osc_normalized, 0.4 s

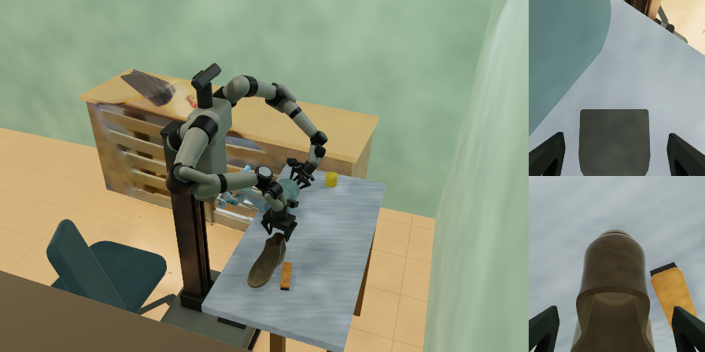R 366 -238 117, 0 0 -100, 98 -21 0, 69. L 292 209 23, -51 -38 -77, -60 80 0, 63. Camera 743 -1456 1250, -28 78 -56, 94 34 0

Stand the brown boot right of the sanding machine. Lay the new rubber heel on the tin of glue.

[-0.002, -0.009, -0.063, -0.004, 0.001, 0.000, -0.49, -0.011, -0.012, -0.045, 0.000, 0.000, 0.000, -0.37]
